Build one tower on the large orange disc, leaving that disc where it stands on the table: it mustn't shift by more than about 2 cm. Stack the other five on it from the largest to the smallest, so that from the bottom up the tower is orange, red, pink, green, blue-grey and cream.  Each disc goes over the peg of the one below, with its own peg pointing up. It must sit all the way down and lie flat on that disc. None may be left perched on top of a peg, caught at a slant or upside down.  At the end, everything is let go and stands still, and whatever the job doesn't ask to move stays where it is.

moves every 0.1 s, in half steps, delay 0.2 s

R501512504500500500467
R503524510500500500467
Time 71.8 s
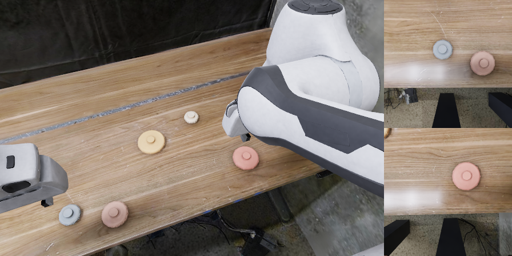C555 R540623332499600497595502531079e577536225 L423623290501600499594499534078e460536181

R506556521501498498484
R511586529501498498505
R517624542501496498505
R523648550
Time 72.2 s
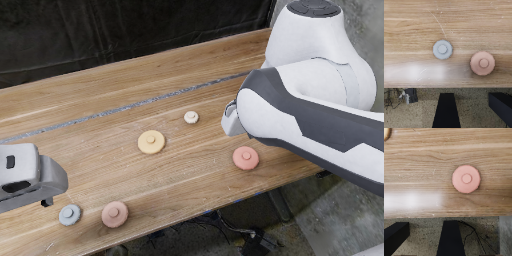C555 R539627334498600499595502531046e576534229 L423623290501600499594499534078e460536181

R527666556498496495500
R528674560498494495500
R527676562498494495500
R527676564498494495500
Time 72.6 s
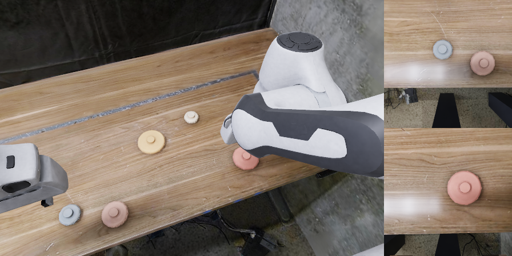C555 R542646341498600501595501532046e570531247 L423623290501600499594499534078e460536181

R524660559496496494500
R522644560495496496500
R516614552495496496500
R513588542
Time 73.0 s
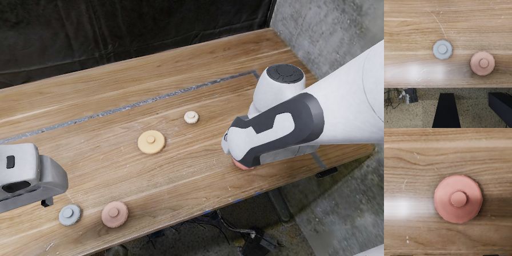C555 R544668348500600502594500533046e563531272 L423623290501600499594499534078e460536181

R509556530
R506532519
R506516513
R506508508
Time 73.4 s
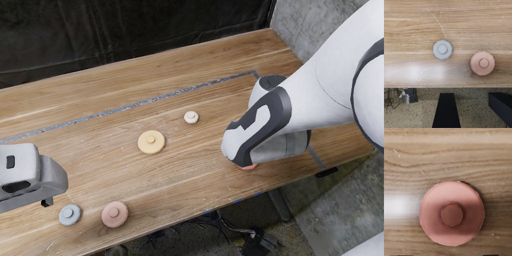C555 R545678352501600500594499534046e559535286 L423623290501600499594499534078e460536181

R507508504
R508508503
R508508503
R508508503
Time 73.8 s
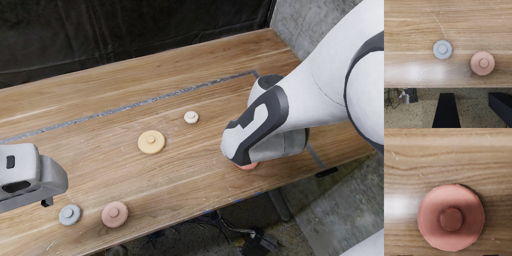C555 R545678353501600500594499534046e558536287 L423623290501600499594499534078e460536181

R508508503
R508508503
R506508502
R504508501
R501506503
R499504502
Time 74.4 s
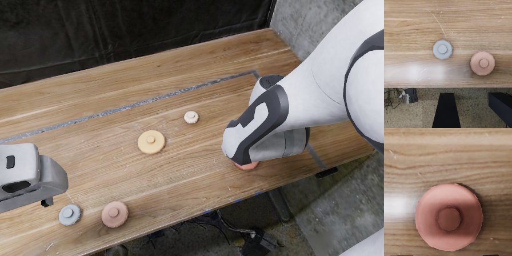C555 R546679353501600500594499535046e558536287 L423623290501600499594499534078e460536181

hold
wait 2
R497512508
R495524515
R492544523
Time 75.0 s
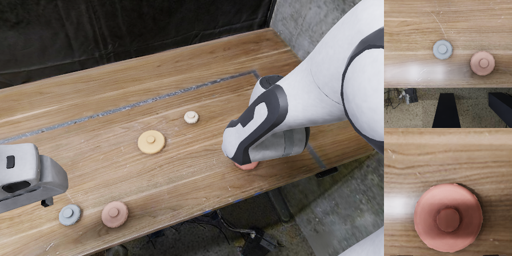C555 R546679353501600500594499535046e558537289 L423623290501600499594499534078e460536181

R488562528
R487570525
R487574521
R489560515
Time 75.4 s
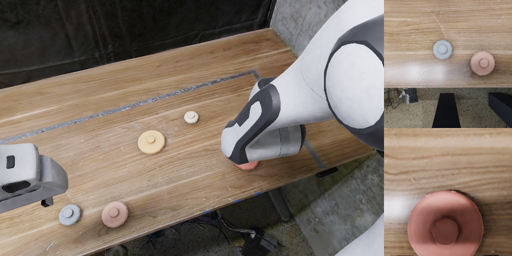C555 R546685356501600500594499534046e556540295 L423623290501600499594499534078e460536181

R492544510
R494528506
R492518506
R492514504
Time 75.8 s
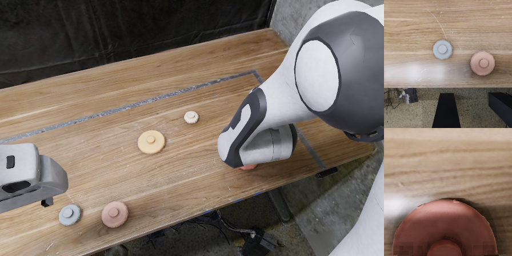C555 R545693357501600500594499535046e554545303 L423623290501600499594499534078e460536181

R491514501
R491516501
R491516501
R491514501
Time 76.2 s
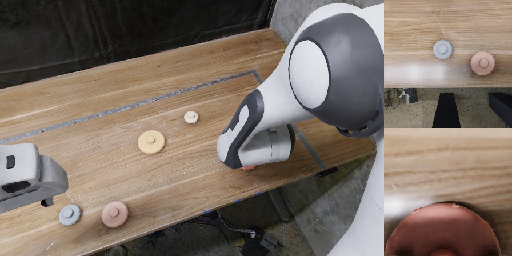C555 R545695358501600500594499535046e554547304 L423623290501600499594499534078e460536181

R491514501
R491514501
R491514501
R491514501
R491514501
R492514499
R491514501
R495502496
R496488492
R496488492
R496490492
R496490492501500503474
R496490492501500503474
R500500500500500500500
R500500500500500500507
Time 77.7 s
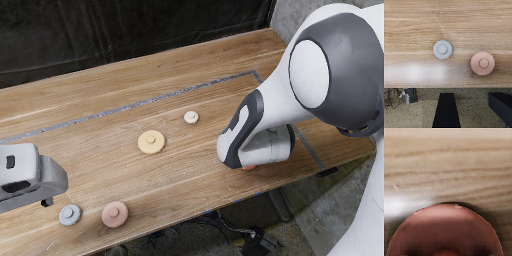C555 R545695358501600500594499535027e554547305 L423623290501600499594499534078e460536181

R500500500500500500507
R500500500500500500506
hold
hold
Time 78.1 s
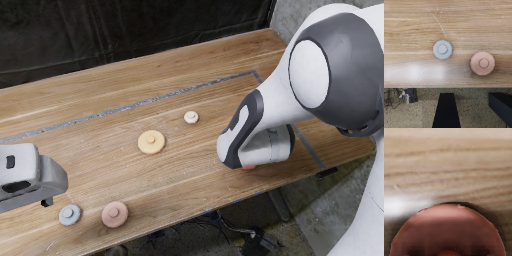C555 R545695358501600500594499535031e554547305 L423623290501600499594499534078e460536181

R500482500500500500515
R500464500500500500515
R505424487500500500509
R508384471
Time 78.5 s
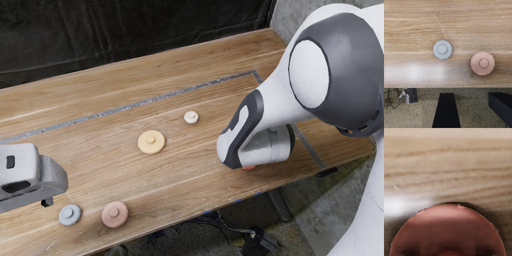C555 R545694358501600500594499535046e554545303 L423623290501600499594499534078e460536181

R514356446
R518342422499500502500
R516364415
R514392414
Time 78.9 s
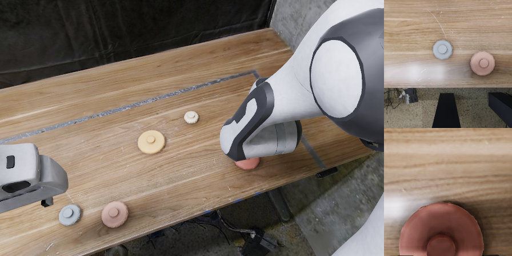C555 R547681357501600501594499535046e557539292 L423623290501600499594499534078e460536181

R509432431
R503462448
R500482464
R499490472
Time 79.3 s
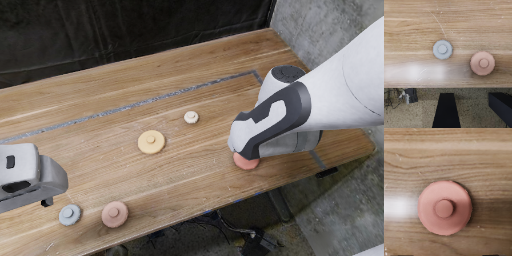C555 R549668350499600502594500535046e562532276 L423623290501600499594499534078e460536181

R500494477
R499492478
R498492480
R498492480
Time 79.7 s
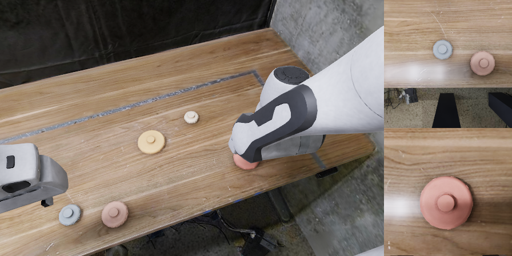C555 R549668349499600502593500535046e563531274 L423623290501600499594499534078e460536181

R498492480
R498492480
R498492480
R498492482
R498492487
R499494491
R499496496
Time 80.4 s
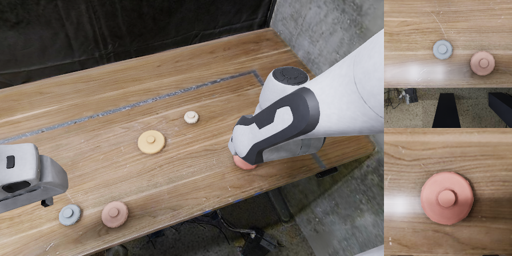C555 R549668347500600500594500534046e564531272 L423623290501600499594499534078e460536181

hold
hold
R501502504
R501504504
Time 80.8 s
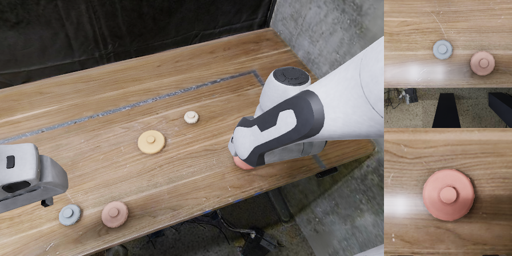C555 R549667346500600500594500534046e564531271 L423623290501600499594499534078e460536181

R501504504
R501504504
R501504504
R501504504
R501504504
R499504504
R496516511
R493530521
R488552534
R483568549
R481584557
R479592561
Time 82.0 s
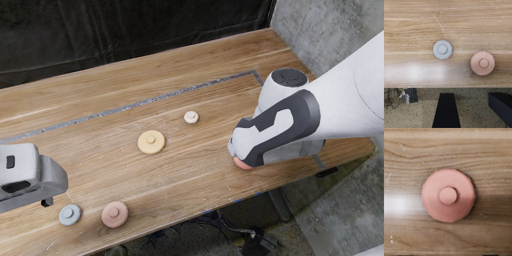C555 R548670348500600500594499534046e562532276 L423623290501600499594499534078e460536181

R481600555
R481602549
R485600537
R488596528
